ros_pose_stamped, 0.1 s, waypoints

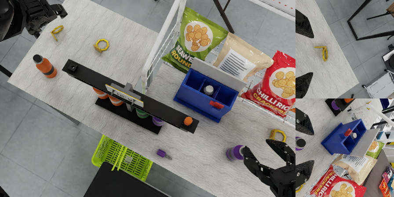R 416 -205 209, 51 49 -71, 70 -72 1, 61. L 498 552 130, 25 25 -94, 85 -51 9, 80. Camera 208 27 975, 23 12 -96, 46 -89 0
right_pose: {position: {x: 0.4164, y: -0.2055, z: 0.2091}, orientation: {x: -0.856, y: -0.350, z: -0.354, w: 0.141}}
right_gripper: {position: 0.0612}
left_pose: {position: {x: 0.4981, y: 0.5520, z: 0.1302}, orientation: {x: -0.852, y: -0.491, z: -0.172, w: 0.048}}
left_gripper: {position: 0.0800}

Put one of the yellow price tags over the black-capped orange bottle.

right_pose: {position: {x: 0.4169, y: -0.2047, z: 0.2096}, orientation: {x: -0.855, y: -0.351, z: -0.354, w: 0.141}}
right_gripper: {position: 0.0620}
left_pose: {position: {x: 0.5123, y: 0.5639, z: 0.0882}, orientation: {x: -0.843, y: -0.520, z: -0.115, w: 0.075}}
